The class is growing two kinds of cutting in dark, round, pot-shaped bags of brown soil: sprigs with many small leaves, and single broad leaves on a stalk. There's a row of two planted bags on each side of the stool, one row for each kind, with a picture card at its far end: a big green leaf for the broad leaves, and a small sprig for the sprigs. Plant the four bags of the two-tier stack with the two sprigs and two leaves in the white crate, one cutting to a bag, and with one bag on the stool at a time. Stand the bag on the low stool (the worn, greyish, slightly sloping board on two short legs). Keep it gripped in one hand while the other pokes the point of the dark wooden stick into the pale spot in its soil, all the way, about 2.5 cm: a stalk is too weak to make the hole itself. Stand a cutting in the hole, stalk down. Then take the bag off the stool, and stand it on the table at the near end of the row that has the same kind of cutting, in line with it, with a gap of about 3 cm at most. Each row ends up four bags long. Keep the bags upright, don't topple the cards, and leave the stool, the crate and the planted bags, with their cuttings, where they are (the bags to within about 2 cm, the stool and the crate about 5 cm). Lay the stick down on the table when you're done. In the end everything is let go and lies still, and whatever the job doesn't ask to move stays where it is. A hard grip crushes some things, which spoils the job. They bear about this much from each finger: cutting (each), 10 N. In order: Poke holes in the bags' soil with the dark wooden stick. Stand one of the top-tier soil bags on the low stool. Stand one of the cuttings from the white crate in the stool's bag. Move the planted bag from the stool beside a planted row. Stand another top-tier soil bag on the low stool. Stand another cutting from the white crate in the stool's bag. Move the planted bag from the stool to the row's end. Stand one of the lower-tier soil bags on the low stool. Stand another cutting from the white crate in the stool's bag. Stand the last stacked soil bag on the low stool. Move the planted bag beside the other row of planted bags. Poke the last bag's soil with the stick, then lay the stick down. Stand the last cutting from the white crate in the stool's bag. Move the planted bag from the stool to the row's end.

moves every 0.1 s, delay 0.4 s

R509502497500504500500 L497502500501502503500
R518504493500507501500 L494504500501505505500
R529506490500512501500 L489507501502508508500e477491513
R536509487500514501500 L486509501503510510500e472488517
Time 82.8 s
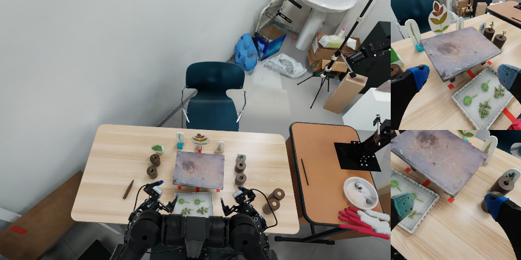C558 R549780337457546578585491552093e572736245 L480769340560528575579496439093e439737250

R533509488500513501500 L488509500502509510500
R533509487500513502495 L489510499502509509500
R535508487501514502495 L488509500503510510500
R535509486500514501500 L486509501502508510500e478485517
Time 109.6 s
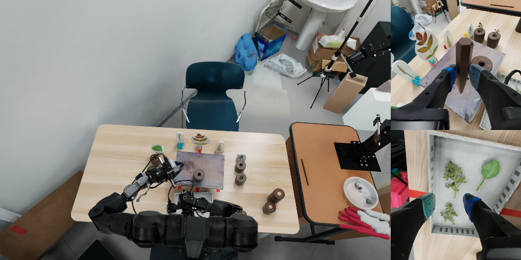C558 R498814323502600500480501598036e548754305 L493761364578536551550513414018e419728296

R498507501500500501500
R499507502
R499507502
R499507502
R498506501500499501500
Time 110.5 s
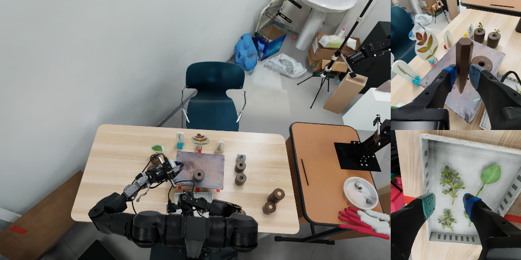C558 R497819324500600499481501598036e547754305 L493761364578536551550513414018e419728296

R499505500
R499507500
R499506499e496503494
R499505499e496503494
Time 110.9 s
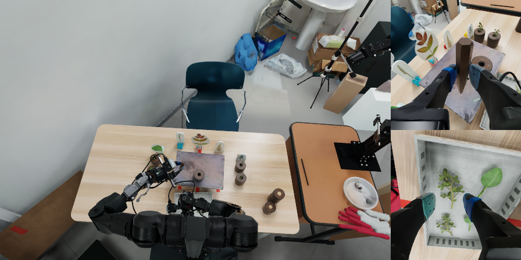C558 R497821324499600499481500598036e546754305 L493761364578536551550513414018e419728296

R498504497
R499504498
R499505499
R499505499
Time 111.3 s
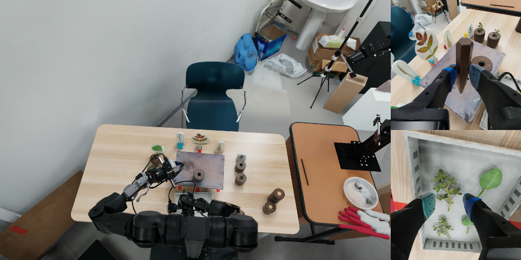C558 R498823325500600501481499598036e546754305 L493761364578536551550513414018e419728296

R500500500
R500500500
hold
hold
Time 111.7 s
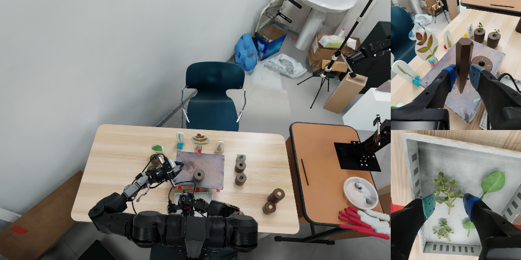C558 R497824325500600500480500598036e545755304 L493761364578536551550513414018e419728296

R500500500500500500495
R500500500500500500495
R500500500500500500495
R500500500500500500495
R500500500500500500495
R500500500500500500495
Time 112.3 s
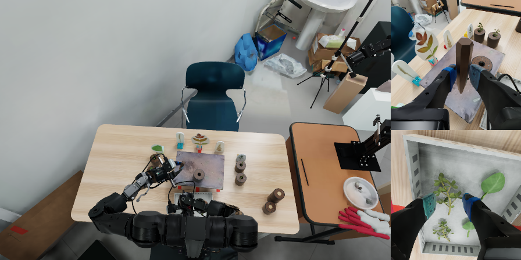C558 R497824325499600500480500598033e545755304 L493761364578536551550513414018e419728296

R500500500500500500495
R500500500500500500495
R500500500500500500495
hold
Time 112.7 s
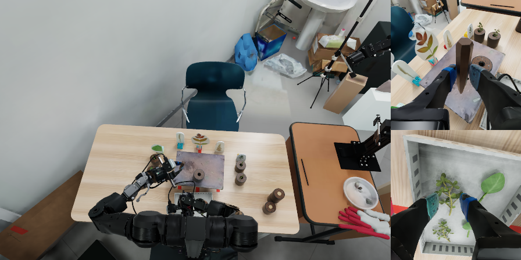C558 R497824325499600500480500598026e545755304 L493761364578536551550513414018e419728296

hold
hold
hold
R500493499
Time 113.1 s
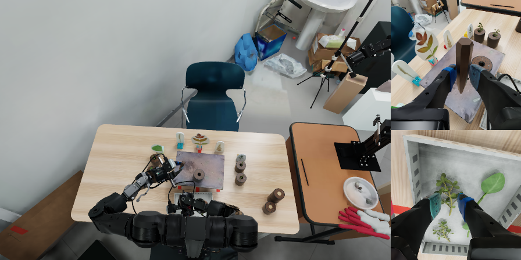C558 R497824325499600500480500598021e545755304 L493761364578536551550513414018e419728296

R500485498
R499479498
R499477498
R500486499
R500495499
hold
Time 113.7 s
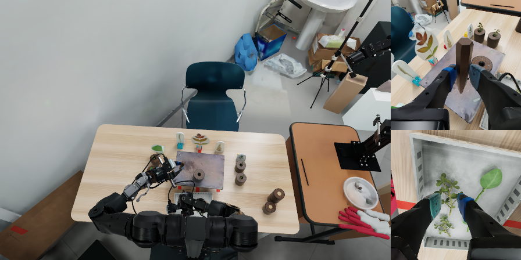C558 R497821324500600500480500598020e546755304 L493761364578536551550513414018e419728296

hold
hold
hold
R501494502501501503500
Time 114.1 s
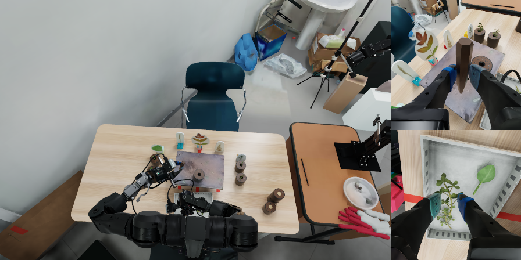C558 R497816324499600500480500598020e547755304 L493761364578536551550513414018e419728296

R502488505502503506500
R504478509503505511500
R504470511504506515500
R504466514505507517500e535490503
R503465514505507518500e535488503
R505466516506507517500
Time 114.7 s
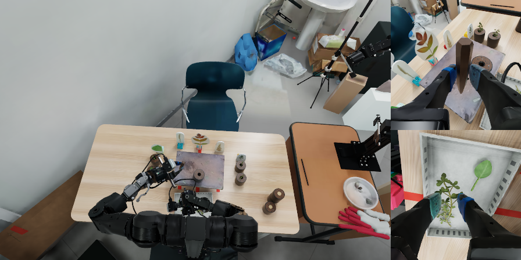C558 R498813325494600502482497598020e551754304 L493761364578536551550513414018e419728296

R505467515505507518500
R505470514505507518500
R506472513505508517500
R506475513505508517500
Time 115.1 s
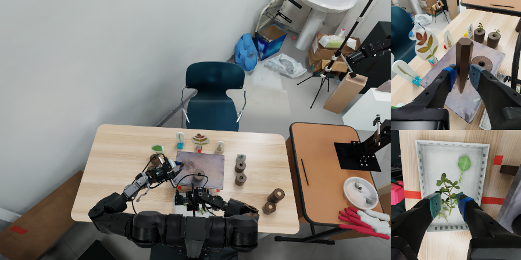C558 R500801330472596510494488599020e564751302 L493761364578536551550513414018e419728296

R506476514505507518500
R507479514504507517500
R507480514504508517500
R507482514504508517500
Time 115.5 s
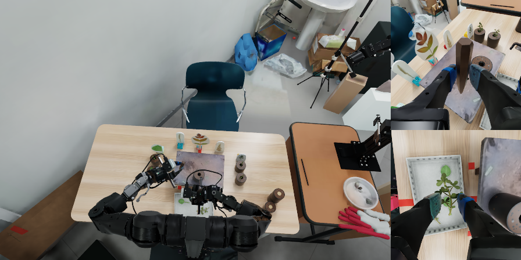C558 R502789336451585521508481598020e575747298 L493761364578536551550513414018e419728296

R508484513504508517500
R508486514505508516500
R508489514505508516500
R508491514504508516500
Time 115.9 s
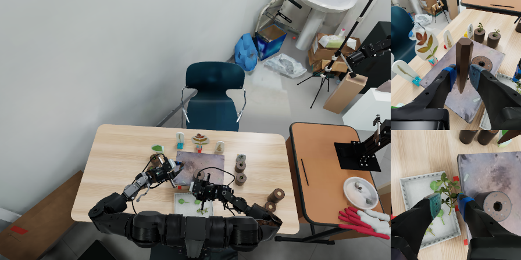C558 R504780341434568532523479595020e582744292 L493761364578536551550513414018e419728296

R509493514504508516500
R509495514504508516500
R510497515504508516500
R509499515504508517500
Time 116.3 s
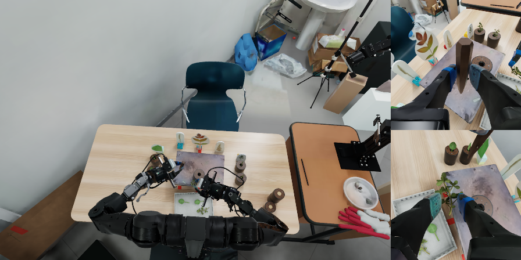C558 R506773346424548544538479590020e585741286 L493761364578536551550513414018e419728296

R508499514504508517500
R507502513503508516500
R506503513503507514500
R504503509502505510500
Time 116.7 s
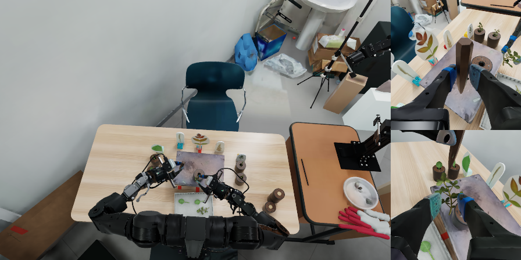C558 R510770352420526554552484584020e585742283 L493761364578536551550513414018e419728296

R504503507502504508500
R503502507502504509500
R503503507502504509500
R502502506502503507500
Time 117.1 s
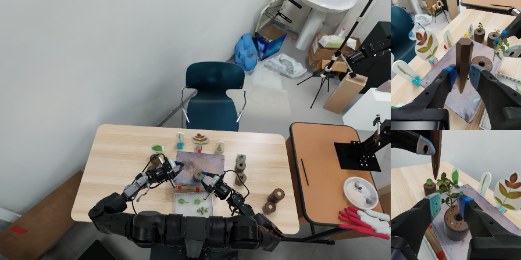C558 R513770356422506563562491578020e581746282 L493761364578536551550513414018e419728296

R502502506502503506500
R501501506502503507500
R500500504501502504500
R499500502
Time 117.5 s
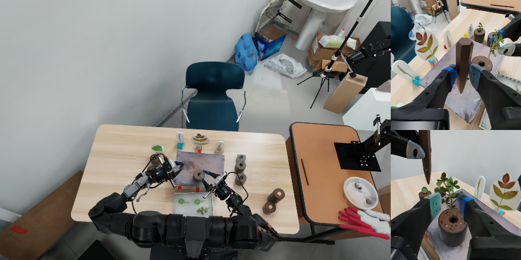C558 R515771359426495567567496574020e578749282 L493761364578536551550513414018e419728296

hold
hold
hold
hold
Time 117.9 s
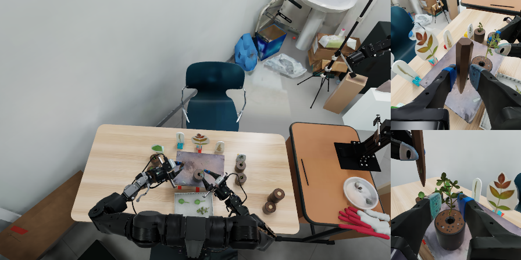C558 R515771360429489569570499572020e575750282 L493761364578536551550513414018e419728296

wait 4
R498506502
R497512504
R496515504
R497517502
R497515501
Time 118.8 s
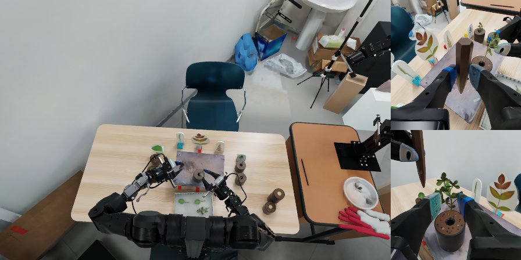C558 R515771361429489570570499571020e575751283 L493761364578536551550513414017e419728296

R498515500
R498513500
R499513500
R499508500500500499514
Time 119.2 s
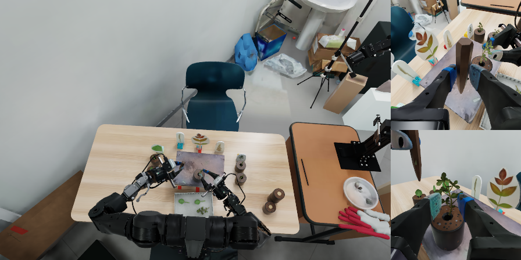C558 R514776362429488570570499571020e571753285 L493761364578536551550513414017e419728296

R499504499500500499514
R500501499500499500509
hold
hold
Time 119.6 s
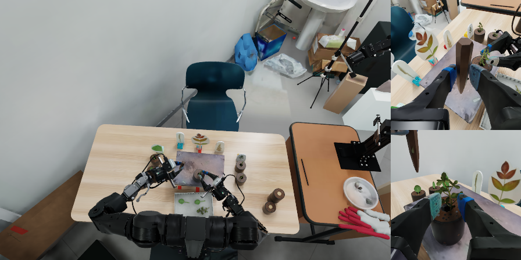C558 R514781363429489570570499571023e569754287 L493761364578536551550513414017e419728296

hold
hold
R498501500497500497540
R497501501495500494540
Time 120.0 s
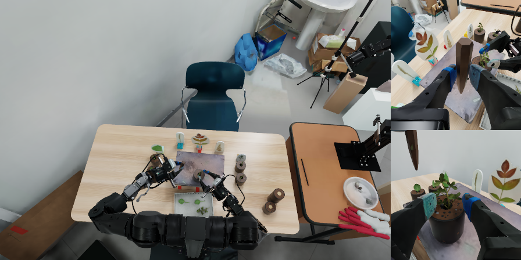C558 R514782363429489570570498571034e568754288 L493761364578536551550513414017e419728296

R497499503492500491537
R499502504488501488518
R498500504487501487507
R496499503487501486500
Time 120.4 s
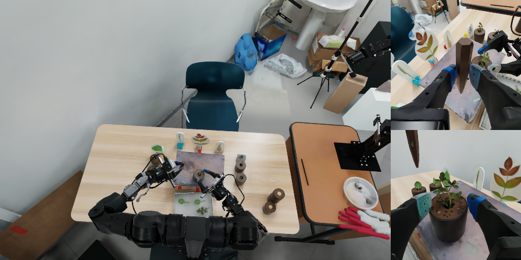C558 R512782363428493569569498572056e569753287 L493761364578536551550513414017e419728296

R496509504491501490500
R496518505494500493500
R498527504496500496500
R498525503
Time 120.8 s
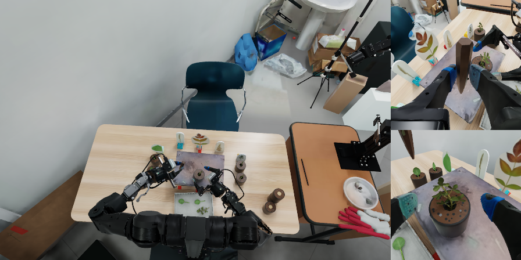C558 R511784364429518568569500572083e572752286 L493761364578536551550513414017e419728296

R500516501499500500461
R500506501500501499461
R500499501501500500474
R499499501500500500488
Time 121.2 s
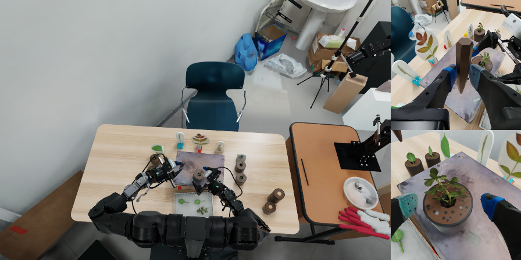C558 R510791365431529567570500572083e571752288 L493761364578536551550513414017e419728296

R499499501500500500488
R500499501500500500488
R500489500
R501478500500501500490
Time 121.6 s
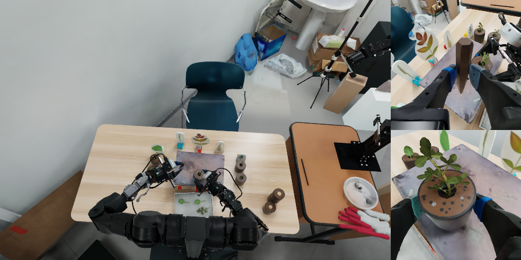C558 R510794365431530566570500572058e570753289 L493761364578536551550513414017e419728296

R520469497500507501490
R540467495500513501490
R545478492499514499490e522487469
R539486491499512499490e515488473
R536490492499511500490
R525493495499507500490
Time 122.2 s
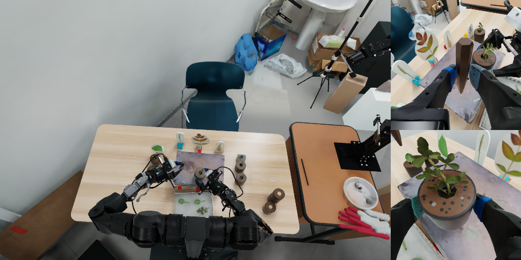C558 R514786364435531570573501568058e574751285 L493761364578536551550513414017e419728296

R525498496500508500490
R530502495500510500490
R540506493498512498490
R526503495499508499490
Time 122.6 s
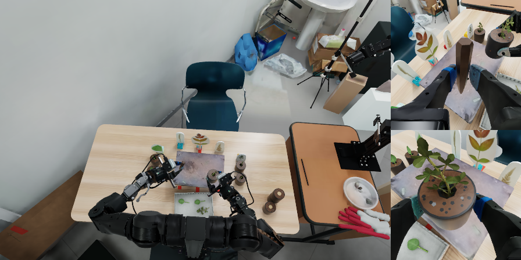C558 R529782360448535578583502555058e581746275 L493761364578536551550513414017e419728296

R523506496500507499490
R527511496500509500490
R536518495499511499490
R525513496499507499490
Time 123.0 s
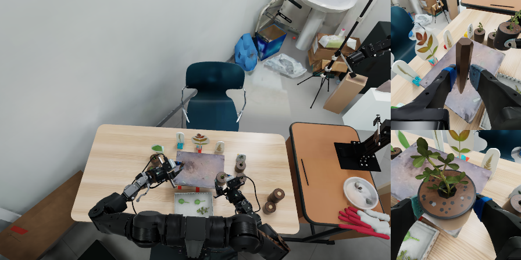C558 R540784358459537583590502544058e583742270 L493761364578536551550513414017e419728296

R522514496499507499490
R525516497500508500490
R530524495499510499490
R521517496499507499490
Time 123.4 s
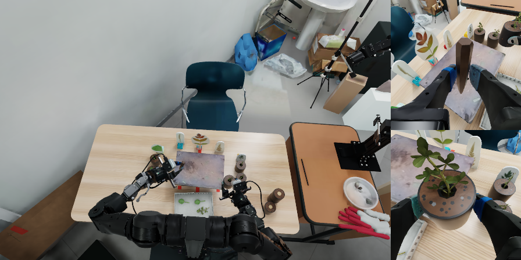C558 R550789355468538587594502533058e583741267 L493761364578536551550513414017e419728296

R518517497500506500490
R521521498501507500490
R526529497499508499490
R516517498499505500490
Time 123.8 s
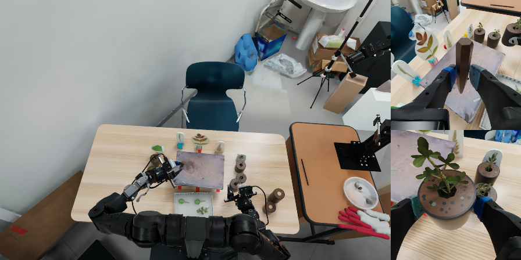C558 R559797353478540589597501524058e582742266 L493761364578536551550513414017e419728296

R510519500500503500490
R508525501501503500490
R507523499
R504516499
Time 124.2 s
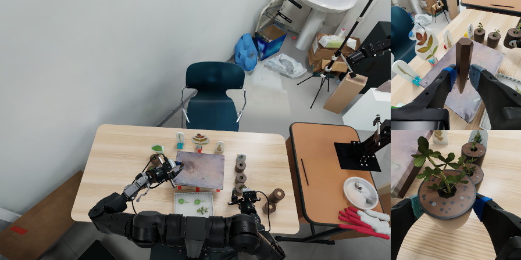C558 R567806351487542590599501514058e579745267 L493761364578536551550513414017e419728296

R502513503
R501510502501500501526
R501504501500500501526
R501499501501500500518
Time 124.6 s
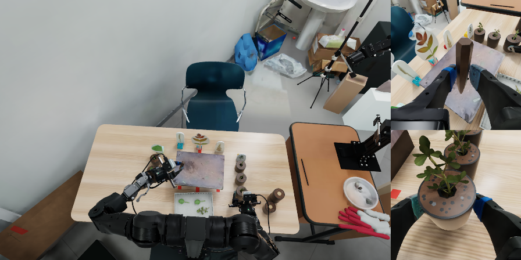C558 R570815350490543590599500511058e575749270 L493761364578536551550513414017e419728296

hold
hold
hold
hold
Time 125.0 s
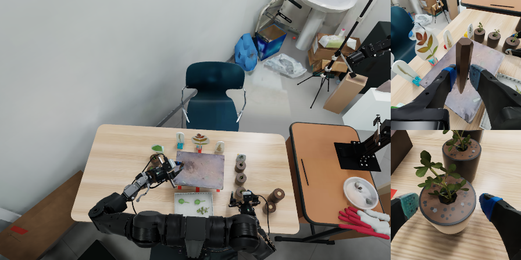C558 R570817351489541591599501511080e573751273 L493761364578536551550513414017e419728296

R502496491
R503490482
R509481469499500499507
R515473462499501499507
R527468467498503500500e521466466
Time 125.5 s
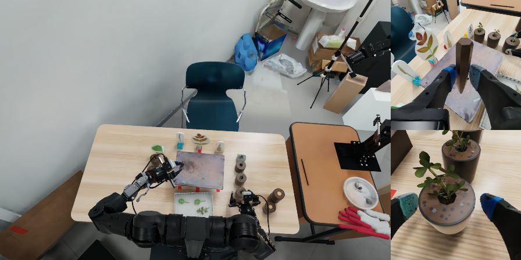C558 R570817351489540591599501511081e574750272 L493761364578536551550513414017e419728296

R537467475497504500500e521464474
R539470485498504499500
R534476490499503499500
R530481490499503500500
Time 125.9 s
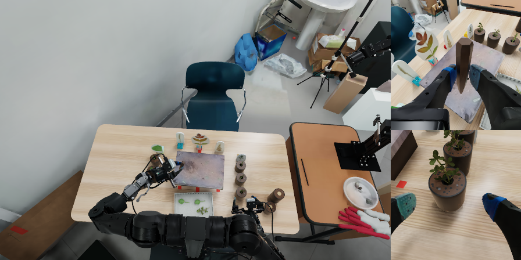C558 R573809339491542590600501510088e579743262 L493761364578536551550513414017e419728296

R519488494
R520489496500501500500
R526487495500502500500
R536484495500503499500
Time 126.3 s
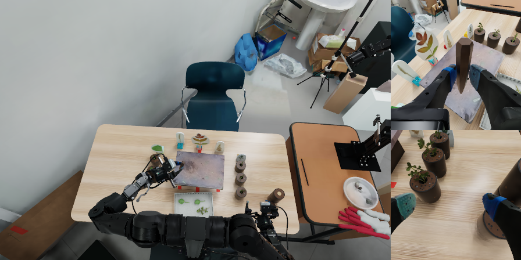C558 R588799332497544590600501503088e585731255 L493761364578536551550513414017e419728296

R523490496
R521494498500502499500
R522496499501502499500
R525495499501503499500
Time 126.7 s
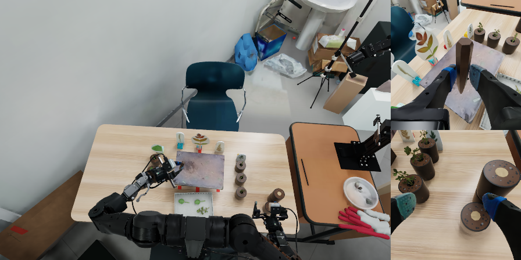C558 R597794330499544590600502500088e588726255 L493761364578536551550513414017e419728296

R520495500
R516495502502501499500
R511496502
R509498502
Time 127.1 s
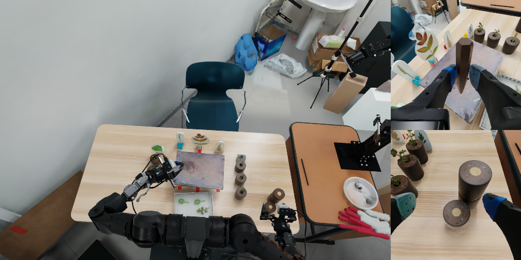C558 R606792328502544590600501497088e589724255 L493761364578536551550513414017e419728296

R508499502
R509499502501501500500
R508499502
R507499502
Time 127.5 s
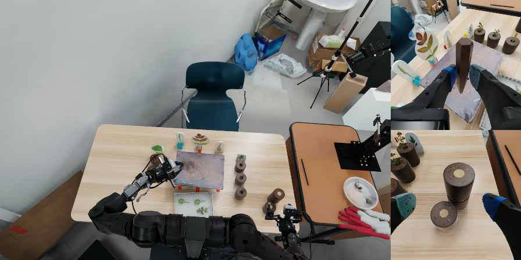C558 R611791328505543590600501494088e590724256 L493761364578536551550513414017e419728296

R507499502
R504499502
R501499501
hold
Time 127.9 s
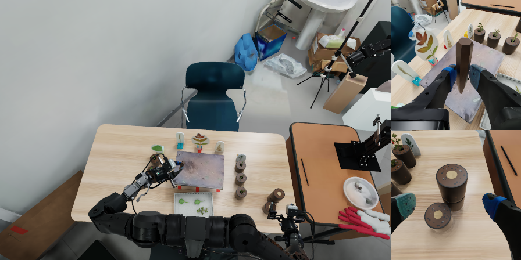C558 R615791328506542591600501493088e590725257 L493761364578536551550513414017e419728296

hold
hold
hold
R499505510501500499500
